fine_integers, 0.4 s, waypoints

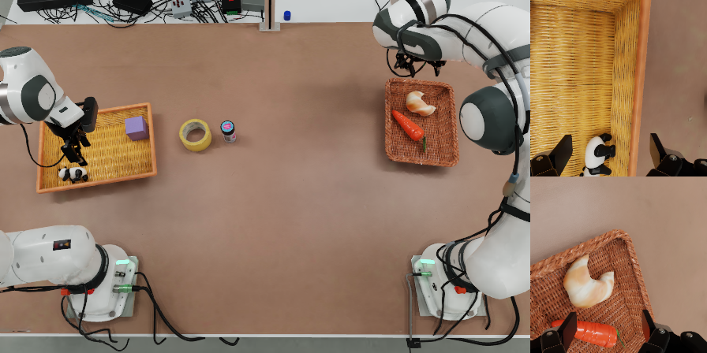R 598 -499 175, -28 -51 -81, -39 -71 58, 72. L 329 591 138, -32 -1 -95, -92 -22 32, 82. Camera -71 22 1042, 34 1 -94, 0 -100 -1
59830,-49947,17516,24487,-6330,-2019,7202,32948,59085,13839,22729,-18063,-3654,8227

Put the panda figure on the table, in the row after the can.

59840,-49942,17517,24490,-6314,-2022,7157,30279,67240,13774,20947,-19160,-3723,8284
